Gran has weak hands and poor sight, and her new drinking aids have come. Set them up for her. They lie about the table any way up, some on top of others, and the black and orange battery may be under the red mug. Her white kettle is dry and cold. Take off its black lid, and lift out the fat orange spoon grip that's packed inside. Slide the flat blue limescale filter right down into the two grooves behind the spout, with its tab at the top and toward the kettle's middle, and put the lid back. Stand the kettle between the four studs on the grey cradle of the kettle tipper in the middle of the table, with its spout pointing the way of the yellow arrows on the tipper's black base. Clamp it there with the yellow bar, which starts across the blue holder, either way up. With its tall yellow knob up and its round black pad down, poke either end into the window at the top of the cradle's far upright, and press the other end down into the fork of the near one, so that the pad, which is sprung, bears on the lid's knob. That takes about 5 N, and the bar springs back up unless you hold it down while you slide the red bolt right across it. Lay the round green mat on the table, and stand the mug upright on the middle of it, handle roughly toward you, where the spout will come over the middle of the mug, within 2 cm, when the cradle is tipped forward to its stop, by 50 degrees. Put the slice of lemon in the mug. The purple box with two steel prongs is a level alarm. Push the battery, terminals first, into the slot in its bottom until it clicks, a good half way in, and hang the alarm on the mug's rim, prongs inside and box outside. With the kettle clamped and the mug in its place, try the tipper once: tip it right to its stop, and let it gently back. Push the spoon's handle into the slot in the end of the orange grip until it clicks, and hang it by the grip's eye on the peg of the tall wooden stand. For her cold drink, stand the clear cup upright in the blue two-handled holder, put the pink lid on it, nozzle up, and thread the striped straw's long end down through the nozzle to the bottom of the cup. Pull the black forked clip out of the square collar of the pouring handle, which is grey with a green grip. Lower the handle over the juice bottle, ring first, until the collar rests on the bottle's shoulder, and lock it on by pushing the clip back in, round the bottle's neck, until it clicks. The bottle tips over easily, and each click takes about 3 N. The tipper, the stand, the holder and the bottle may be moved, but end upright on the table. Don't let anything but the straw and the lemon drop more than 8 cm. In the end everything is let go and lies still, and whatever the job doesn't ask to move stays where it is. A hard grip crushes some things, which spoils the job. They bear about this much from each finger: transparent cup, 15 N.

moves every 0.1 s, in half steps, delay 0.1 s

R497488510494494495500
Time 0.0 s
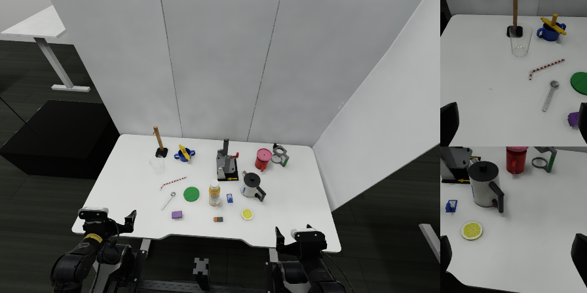C551 R565676303497552585600495507101 L415678315506556583600497495102

R494478519487490491500
R488462541477480484500
R481452558470472480500
R475456580466466479460
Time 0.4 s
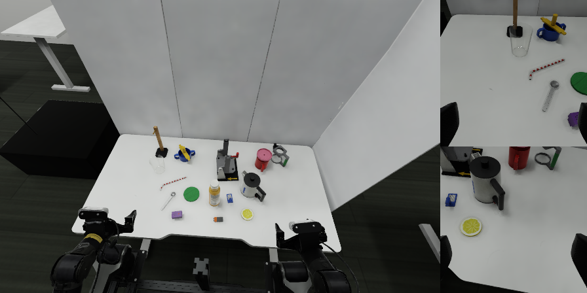C551 R564672307495560580599490514101 L415678315506556583600497495102

R474462593466464477460
R471478607464462479460
R470490615464460481475
R468510621464460483488
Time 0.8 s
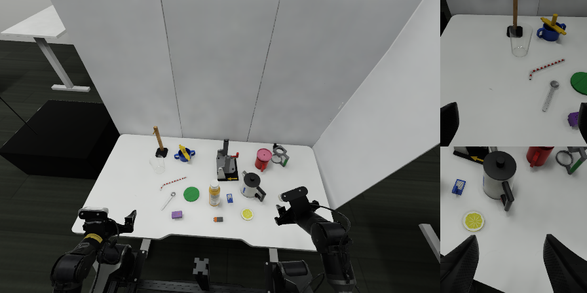C551 R559666323489576564592484536049 L415678315506556583600497495102

R467524623467460485500
R464544622469462487500
R464556618469462489500
R463572612469462493500
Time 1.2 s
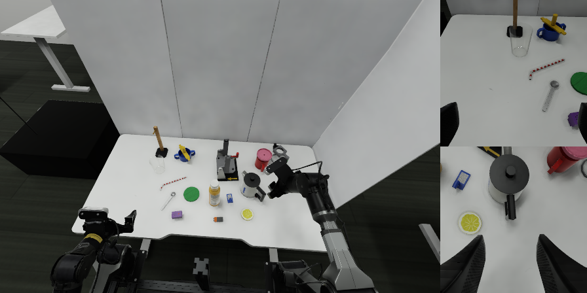C551 R554672344484589543580486558043 L415678315506556583600497495102

R463578606473462494500
R464584589476464496500
R465584577478468496500
R471576555484478497500
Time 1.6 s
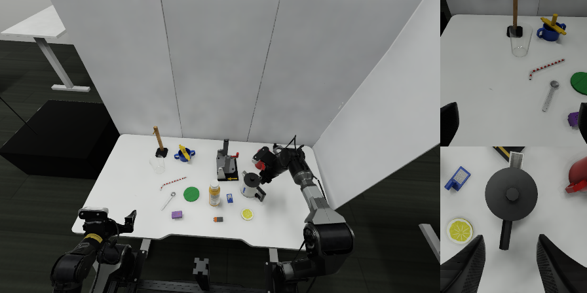C551 R549686361481595525567494574043 L415678315506556583600497495102

R475568536488484499500
R484542519496492500500
R489516515
R493500511
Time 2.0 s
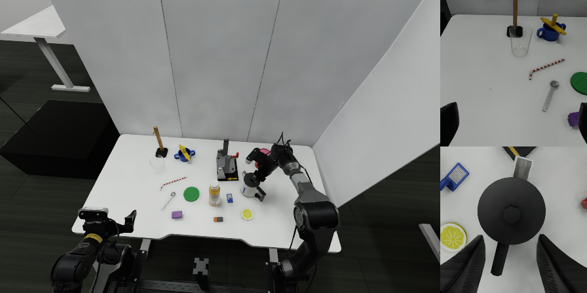C551 R546697366480597516561500579043 L415678315506556583600497495102

R494500505
R496500504
R496500504
R496500502
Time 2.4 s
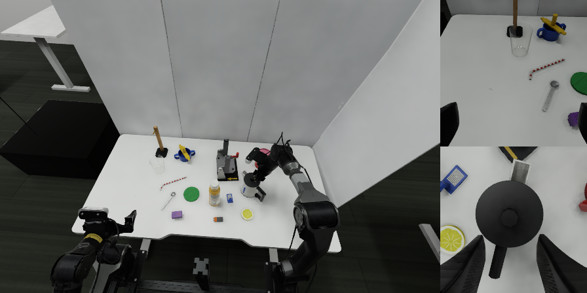C551 R546697367480597517561499580043 L415678315506556583600497495102

hold
hold
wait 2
R494522505498498504500
R489542509497498510500
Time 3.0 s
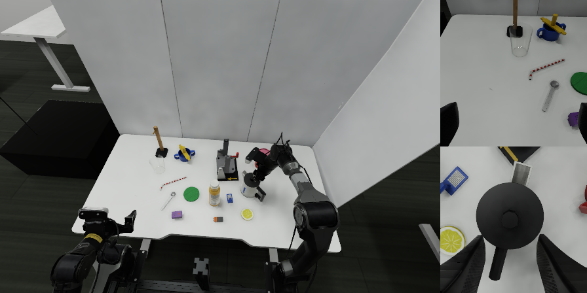C551 R545697367479596517560499580043 L415678315506556583600497495102

R487558509497500510500
R489564507497500506500
R494552505
R498538504
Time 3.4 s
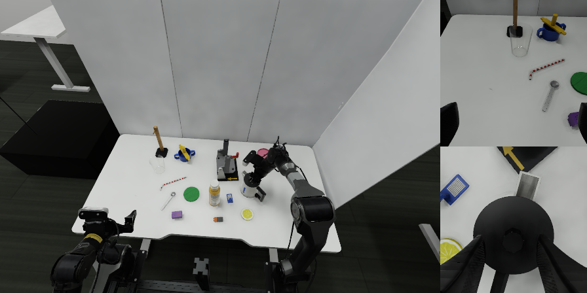C551 R542706369475596515559503581043 L415678315506556583600497495102

R500522500
R502512498
R504506496
R504504496
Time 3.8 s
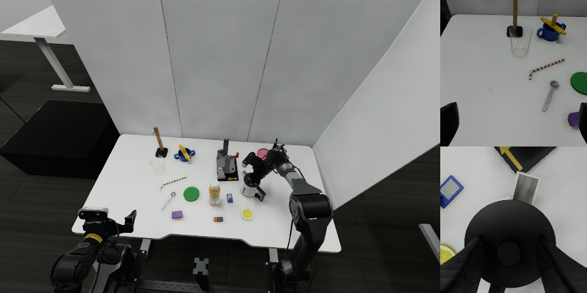C551 R542709370475595516559502581043 L415678315506556583600497495102

R503504494
R504504496
R502502496500500500464
R502500500500500500464
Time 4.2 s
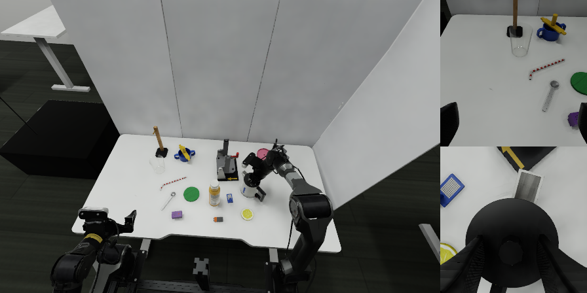C551 R542709369475596515559503581035 L415678315506556583600497495102

R500500500500500500479
R500498500500500500488
R500498500500500500488
R500498500500500500488
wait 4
R500478502
R502456502
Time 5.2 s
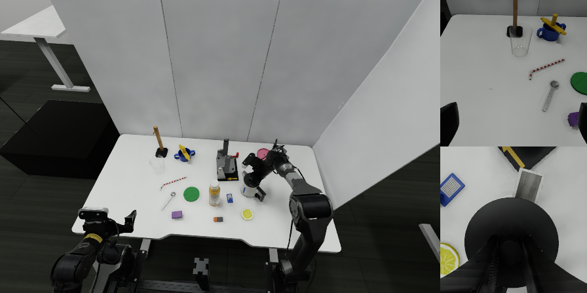C551 R542709369475596515559503581019 L415678315506556583600497495102

R527446532512502499490
R553444560524504496490
R590478570525510492490
R611508571521514490490
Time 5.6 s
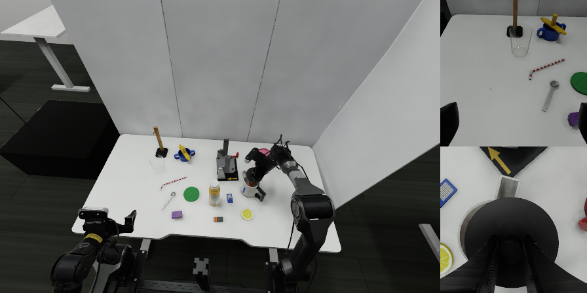C551 R547703374475595521560499580019 L415678315506556583600497495102

R612554542507520491490
R606586517493524493490
R579598489486524497490
R558602473480522500490
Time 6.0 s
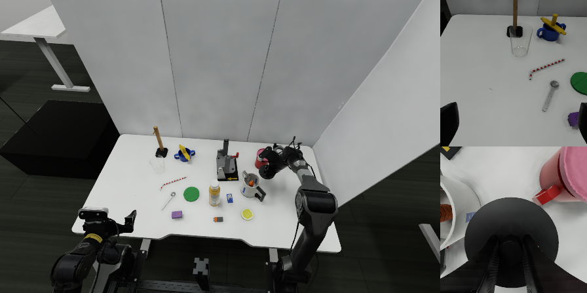C551 R564711380481595526569495572019 L415678315506556583600497495102

R534588477486514499490
R519574488494508499490
R510544497
R506520501
